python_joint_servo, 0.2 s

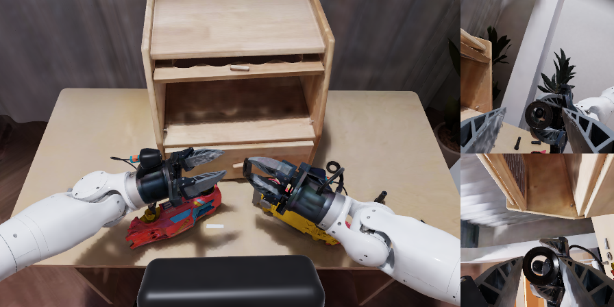R joints -70 -19 32 -116 149 16 29, 379 -55 259, 52 84 15, -8 22 -97, 37. L joints 47 -35 -13 -93 -86 -21 -52, 386 11 267, 15 -95 26, -95 -7 30, 57. Camera -4 2 853, 58 -2 -81, -2 -100 1
right.servo_j([-1.228, -0.331, 0.558, -2.018, 2.606, 0.285, 0.512])
right.gripper.move(0.037)
left.servo_j([0.816, -0.611, -0.232, -1.631, -1.501, -0.375, -0.911])
left.gripper.move(0.057)

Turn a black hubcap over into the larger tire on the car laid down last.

right.servo_j([-1.286, -0.394, 0.614, -2.008, 2.605, 0.279, 0.497])
right.gripper.move(0.000)
left.servo_j([0.817, -0.614, -0.233, -1.631, -1.501, -0.377, -0.912])
